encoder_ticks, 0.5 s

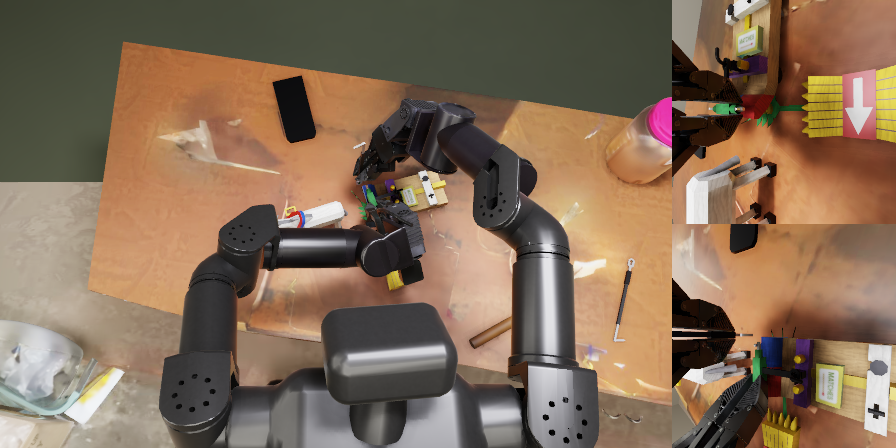R joints -94 -8 137 -44 115 9 -57, 546 -17 118, -16 47 -87, -95 -31 1, 8. L joints -66 6 -102 -84 -60 21 -84, 480 -54 74, 55 18 -81, -32 95 0, 13. Camera 13 58 1315, 32 -1 -95, -1 -100 1
984,1957,3604,1548,3356,2156,1396,8,1292,2121,883,1091,1365,2282,1097,13

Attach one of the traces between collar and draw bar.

984,1957,3604,1548,3356,2156,1396,0,1296,2119,885,1093,1367,2286,1094,0
